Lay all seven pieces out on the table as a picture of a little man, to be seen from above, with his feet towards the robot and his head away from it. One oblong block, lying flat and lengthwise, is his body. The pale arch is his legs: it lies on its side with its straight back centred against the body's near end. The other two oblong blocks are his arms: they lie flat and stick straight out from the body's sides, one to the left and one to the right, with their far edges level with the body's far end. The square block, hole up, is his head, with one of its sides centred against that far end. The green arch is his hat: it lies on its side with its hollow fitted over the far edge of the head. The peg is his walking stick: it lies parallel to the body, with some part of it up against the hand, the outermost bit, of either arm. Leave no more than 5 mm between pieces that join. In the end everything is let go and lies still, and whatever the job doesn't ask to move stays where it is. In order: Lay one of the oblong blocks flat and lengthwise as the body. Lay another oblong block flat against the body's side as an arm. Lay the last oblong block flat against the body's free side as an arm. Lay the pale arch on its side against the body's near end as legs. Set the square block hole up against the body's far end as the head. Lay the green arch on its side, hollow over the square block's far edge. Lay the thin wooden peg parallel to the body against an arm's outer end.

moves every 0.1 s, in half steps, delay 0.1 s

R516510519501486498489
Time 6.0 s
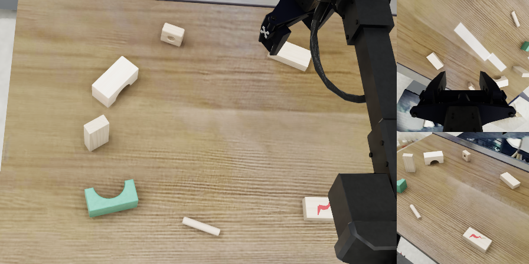C565 R548644344497600499419497441057

R525520537502472497489
R533540543502468497493
R533558543500468497500
R519542527498478499500
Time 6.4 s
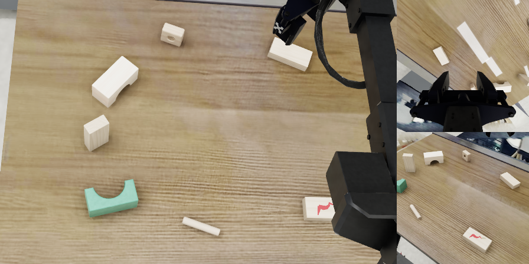C565 R552648350498600500432499427047

R517544523498480499500
R521552531501472498500
R519550527500476497500
R521554526500480497500
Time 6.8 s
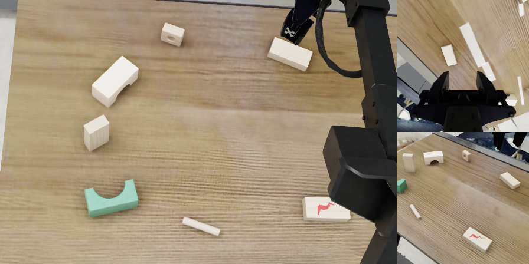C565 R556657356499600500445500417047

R518558529501476498500
R517558528500476500500
R512540514498486499500
R508534509500492500500
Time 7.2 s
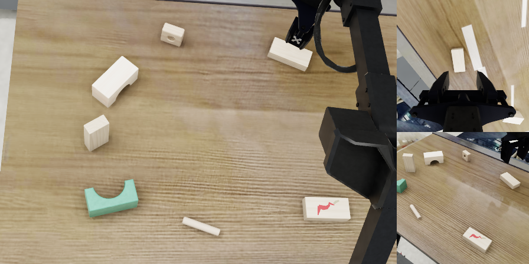C565 R560667361500600501457501410047

R504534508501490498500
R502534507500490500500
R502530504498492499500
R502526504498494499500
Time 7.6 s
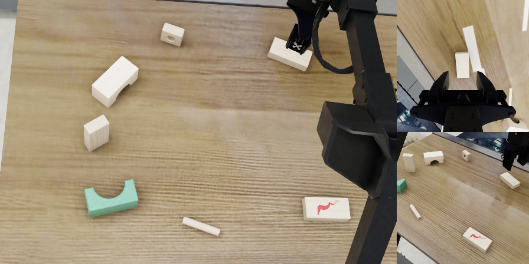C565 R561673363501600501461501408047

R502520504500494500500
R502518504500494500500
R502516504500494500500
R499516504502494501500
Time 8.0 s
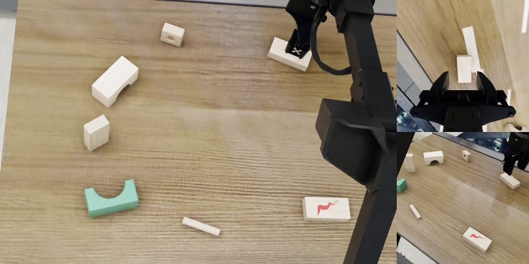C565 R562676364501600501463501407047

R499514504503494500500
R497510500
R496506499
R496504499
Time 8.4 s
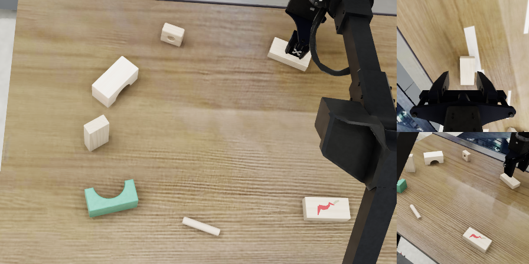C565 R563678365501600502465502406047

R497504498
R497502498
hold
R497500498
R496502499
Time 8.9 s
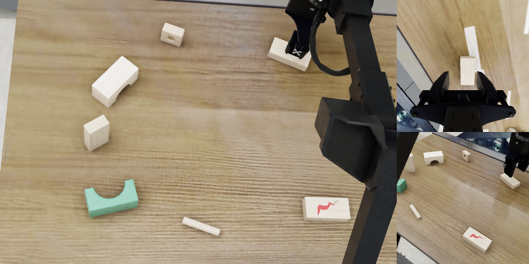C565 R563678365501600502465503406047

hold
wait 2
R487520490496502502500
R478534483495502504500
R479530484495502504500
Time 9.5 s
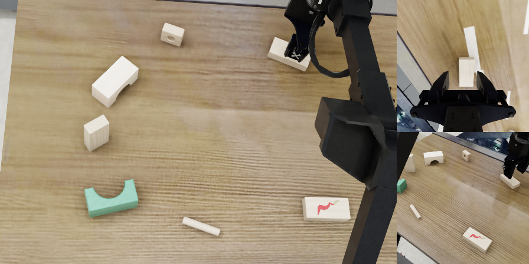C565 R563680364501600502465502406047

R484524491
R490522497
R494522498
R493520500
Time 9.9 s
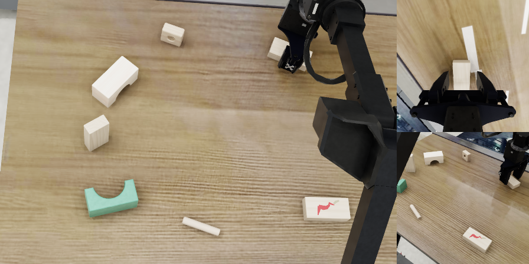C565 R562685363500600500466500406047

R491512498499502502472
R493506500500502500472
R493504500500502500483
R493502500500502500492
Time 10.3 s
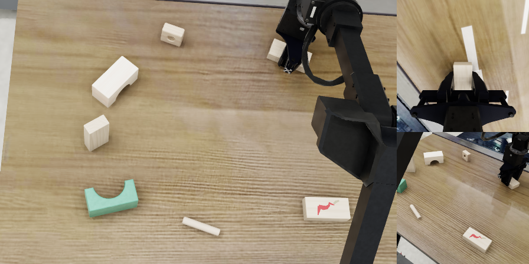C565 R562686363500600500465500406028

R493502500500502500492
R493502500500502500492
R493478502
R495454506503500500490
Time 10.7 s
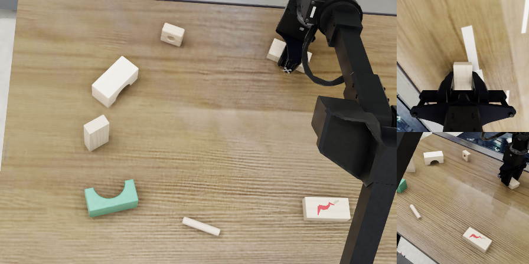C565 R561686363500600500465500406028

R496462505
R499476504
R500484503
R502488501
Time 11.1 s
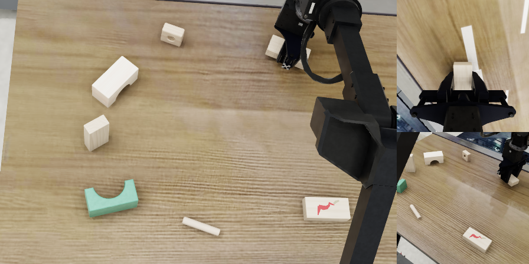C565 R560684363500600500465500406028

R503488500
R502488501
R502490501
R500494500
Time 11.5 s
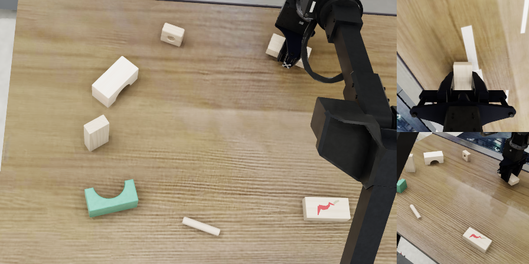C565 R560683363500600500465500406028

hold
hold
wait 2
R489492484499512502490
R479482469499524502490
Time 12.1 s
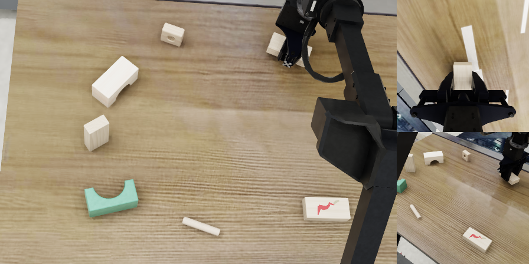C565 R560682362500600500463500407028

R471480458501528498490
R470484457502530497490
R469488459501530498490
R467490460503530500490
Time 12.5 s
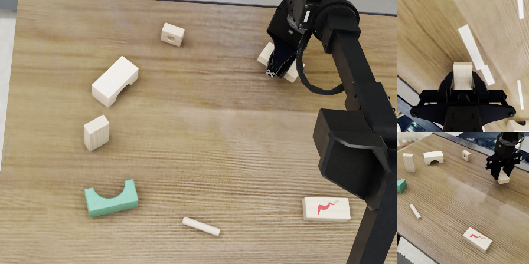C565 R555679354500600498442499418028

R469496459503532500490
R467498457503530500490
R467498457503530500490
R467500457503530500490
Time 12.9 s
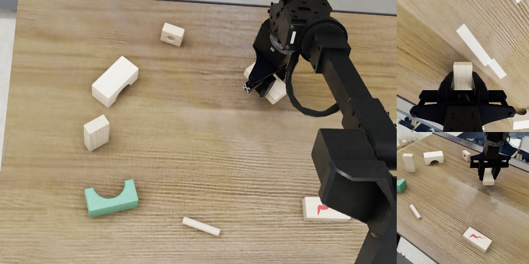C565 R550678346500600499424499435028

R467502457503530500490
R467502457503530500490
R467504457503530500490
R467506457503530500490
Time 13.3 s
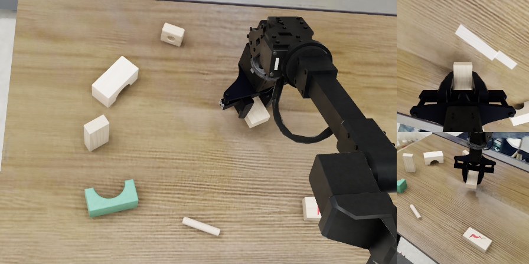C565 R544679337500600499410499457028

R467510457501530498490
R470512460503528500490
R478510473502514501490
R486514482500508500490
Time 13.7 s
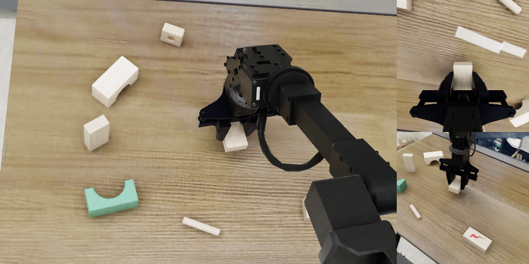C565 R538680330500600499402500478028

R488520486500510500490
R490522483498510499490
R491520486498506499490
R494518488498504499490
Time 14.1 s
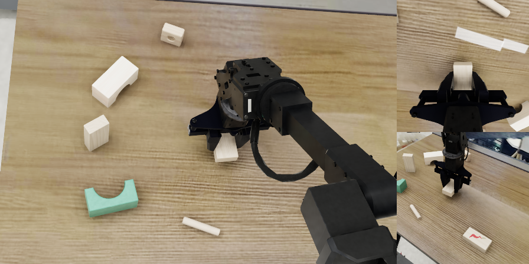C565 R536682327500600499401500486028

R494516491500504500490
R496518495
R500520497
R500524497
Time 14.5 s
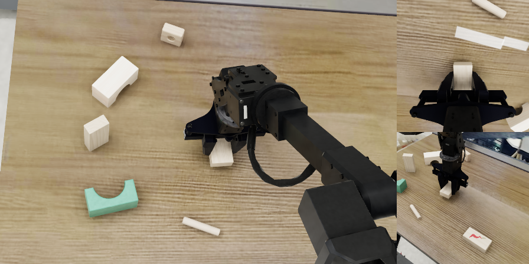C565 R535684326500600500401500488028

R500520497
R501514496
R501510496
R501510496
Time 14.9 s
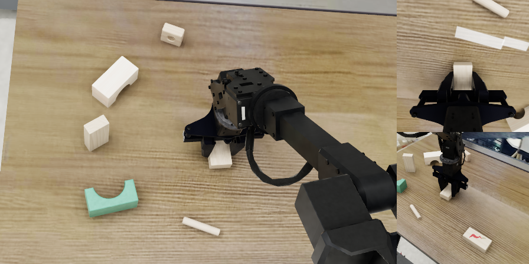C565 R535686326500600500401500488028

R500508497
R500508497
R501506498
R501504498
hold
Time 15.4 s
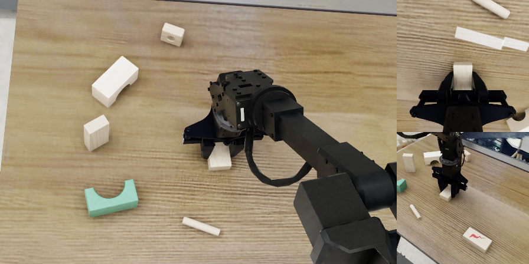C565 R535686326500600500401500488028

hold
R500502500500500500514
R501502498498500499514
R500502500498500499511
hold
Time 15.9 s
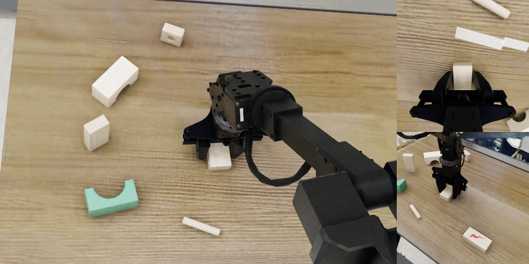C565 R535687326500600500401500488039

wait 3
R503492502502498501500
R504484508
R504458505503498502500
R502434501
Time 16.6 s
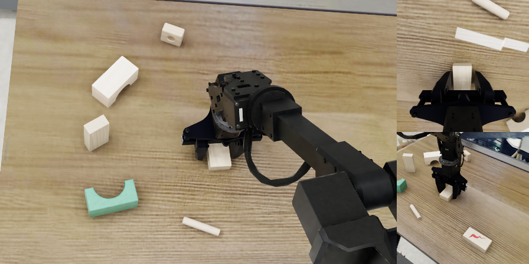C565 R535686325501600498401500488040

R514442495505484504505
R527460488503468502505
R536476482502466501500
R539482482502468501500
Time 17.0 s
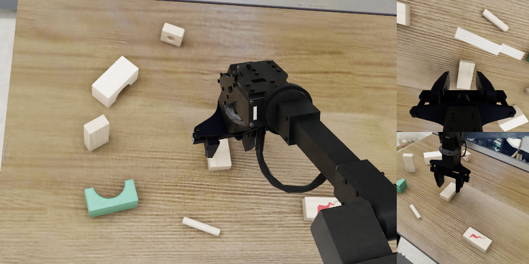C565 R537678324501600499404500472044

R538484486503468502500
R536484489506466502500
R537488488505466504500
R536488485503466502500
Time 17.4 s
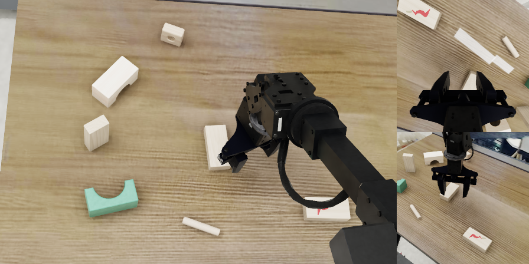C565 R544677320501600498415500447045

R537490488504470501500
R535490487504468501500
R535492487506466502500
R537492488506468502500
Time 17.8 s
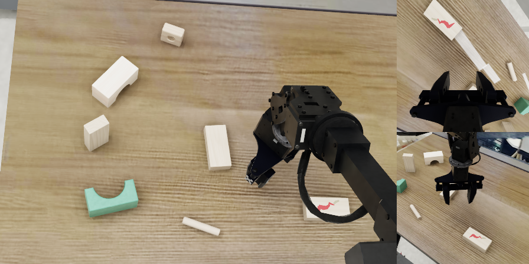C565 R550677317500600498432499427045

R538494486504468501500
R538494486504468501500
R536496485504468501500
R536496485504468501500
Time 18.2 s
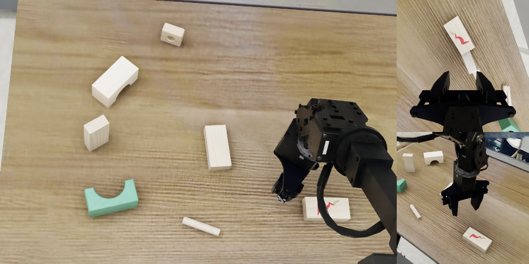C565 R557677313500600498453498412045

R536498485504468501500
R538500486504468501500
R538502486504468501500
R534502485504472501500
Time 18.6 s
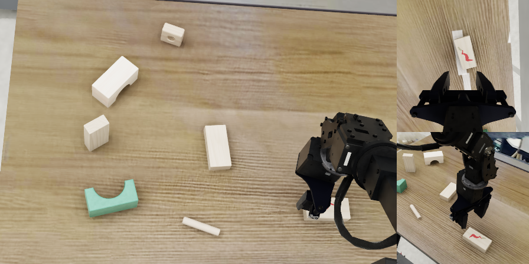C565 R563678310500600498479498402045

R524500491504484501500
R516502495504490501500
R514506495504490501500
R512508494502490501500
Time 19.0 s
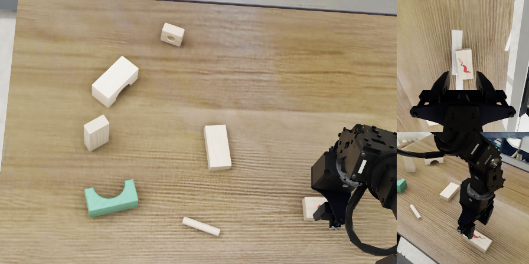C565 R567679308500600499492499400045

R512508494502492501500
R512508494502492501500
R512510494502492501500
R511510496500492500500
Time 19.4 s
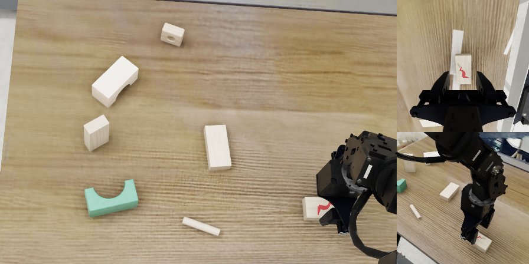C565 R569680307500600500500500400045

R507506498
hold
hold
hold
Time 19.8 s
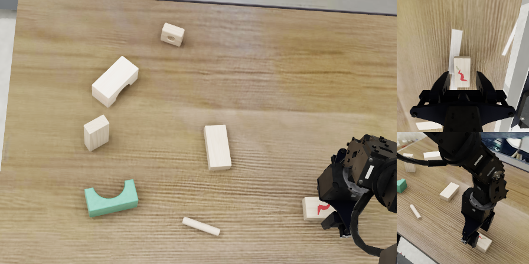C565 R569681306500600499502499400045

R503514500
R503526500
R500522497499502502500
R500516497
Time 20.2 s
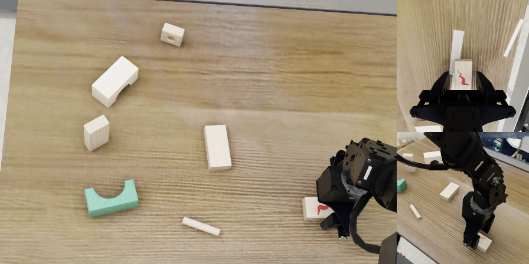C565 R570684307500600500502500400045

R501512498
R501508498499500502474
R500502497499500502474
R498502499502500501484
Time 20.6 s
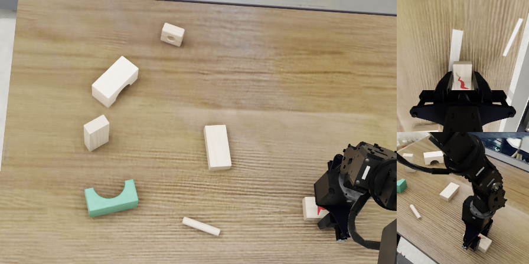C565 R570686307500600499502499400031

R500500500502500501492
R500500500500500500492
R500500500500500500492
R502480504503500500490
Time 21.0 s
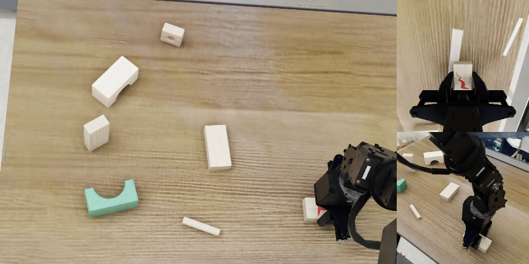C565 R570686307500600499502499400028

R505460506504502498490
R504468505
R504480508
R502492504
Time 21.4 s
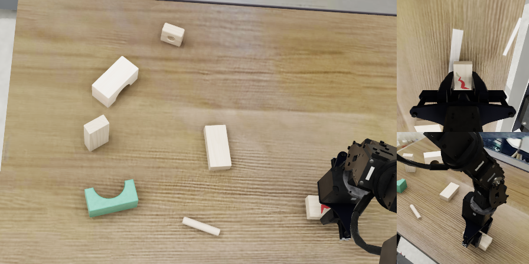C565 R570683306500600500502500400028

R502492504
R502492504
R502492504
R500494503
hold
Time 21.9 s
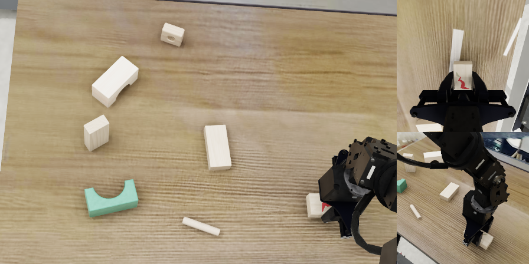C565 R570682307500600500502500400027

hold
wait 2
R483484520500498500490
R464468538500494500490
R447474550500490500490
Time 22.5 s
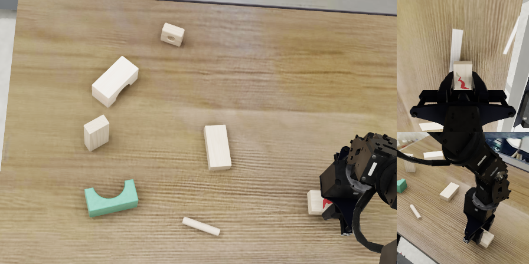C565 R569680308499600499499499400027

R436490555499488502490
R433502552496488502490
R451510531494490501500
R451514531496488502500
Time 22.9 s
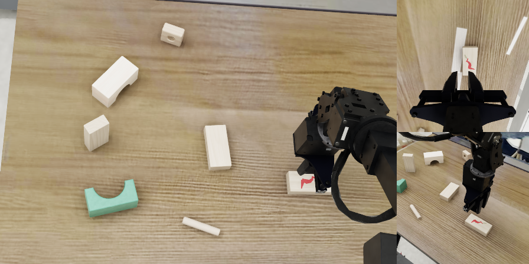C565 R560676319499600502503502400018

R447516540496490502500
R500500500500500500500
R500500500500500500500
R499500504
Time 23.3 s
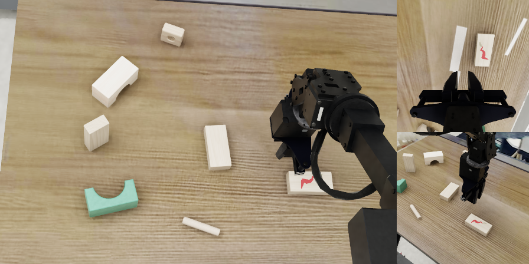C565 R556677323499600500506500400017

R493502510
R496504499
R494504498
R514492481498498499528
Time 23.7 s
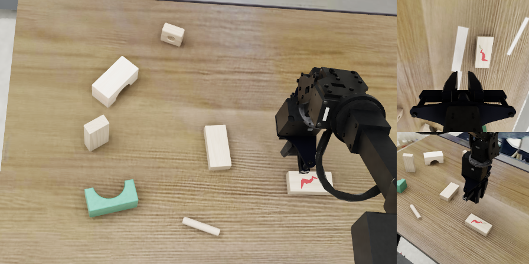C565 R556676324499600502505502400017

R530484467497498498528
R527482471498500499518
R526502479
R520522480
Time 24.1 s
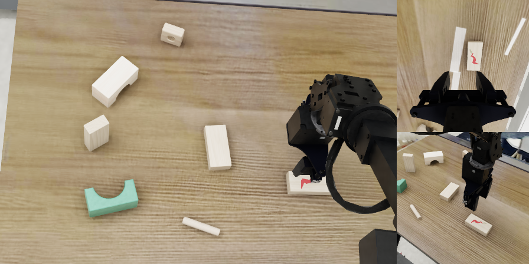C565 R559674320500600500505500400045

R519528482498500499500
R515524486
R513520490
R512518491
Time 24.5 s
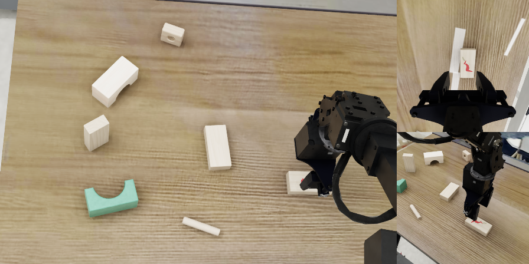C565 R562677317500600500504500400045

R510518490
R509520492497500500500
R509520492
R509518492
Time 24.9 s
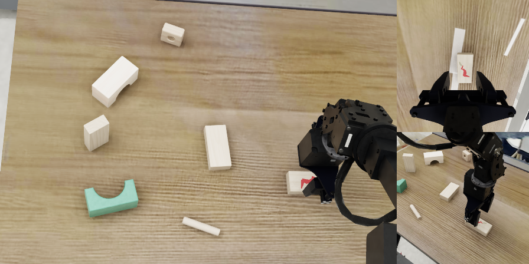C565 R564680316500600500504500400045

R505512494
R504508495
R502506497
R501506498
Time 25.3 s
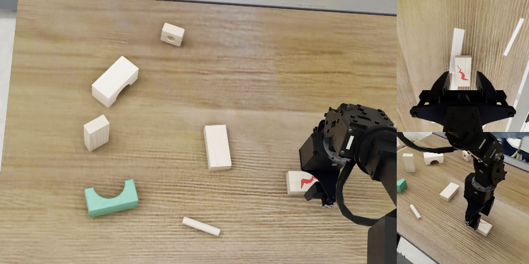C565 R564681315500600499504499400045

R501506498
R501506498
R500506497
hold
hold
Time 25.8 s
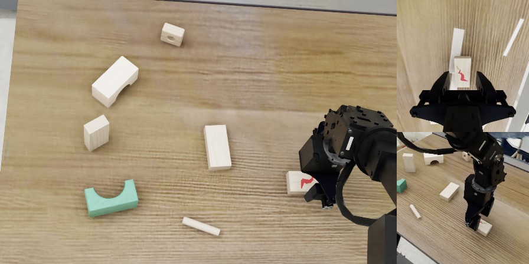C565 R565681315500600499504499400045

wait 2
R503514500500502500500
R503528500500504500500
R502522497
R498514499
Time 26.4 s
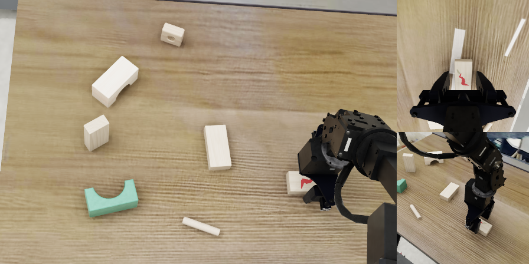C565 R565685315500600500504500400045

R496510502
R497508500499502502474
R498502499500500503474
R498502499500502500483
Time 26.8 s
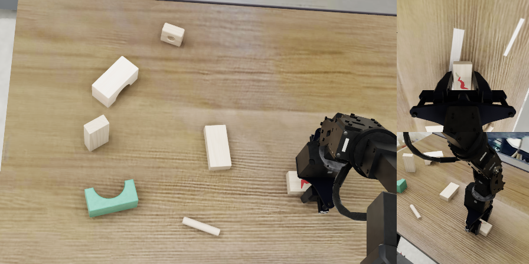C565 R565686315500600499504499400032

R497500500500502500492
R497500500500500500492
R497500500500500500492
R502480504503502500490
R502460507504502498490
R502468504
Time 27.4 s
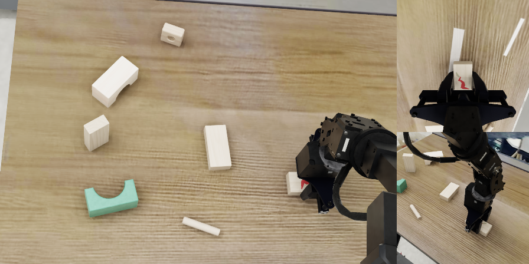C565 R565686315500600499504499400027

R501480508
R500492503
R500492503
R500492503
R500492503
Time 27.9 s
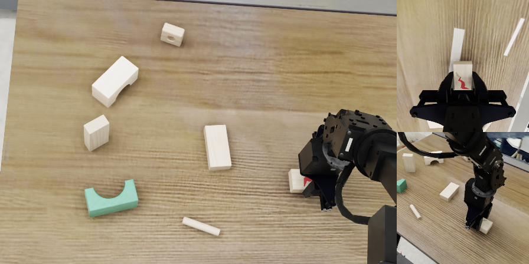C565 R565683315500600499503499400027

R499494502
hold
hold
hold
